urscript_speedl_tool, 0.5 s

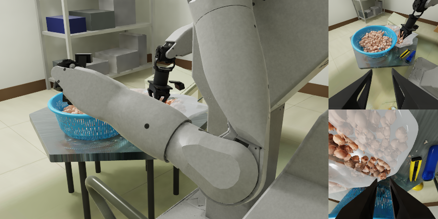R -35 487 1290, -17 98 -7, 42 1 -91, 30. L -221 331 952, 2 53 85, 100 0 -2, 46. Camera 571, 0 36 93, 100 1 0

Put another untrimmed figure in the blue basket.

speedl(in_tool([-0.013, -0.002, 0.007, 0.07, -0.03, 0.26]), a=5) # right
rq_move(171) # right
speedl(in_tool([0.000, 0.000, 0.000, 0.00, 0.00, 0.00]), a=5) # left
rq_move(121) # left
